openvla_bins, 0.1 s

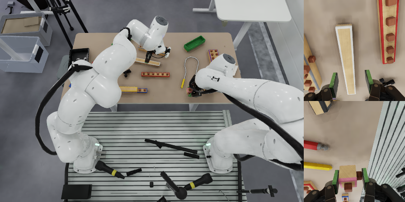R 237 -58 1106, -34 40 85, 3 91 -41, 43. L -29 -291 1201, -23 34 91, -24 89 -39, 53. Camera 1043, -1 -41 -91

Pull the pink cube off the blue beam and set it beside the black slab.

135 129 128 128 128 128 8 128 128 128 128 128 127 166
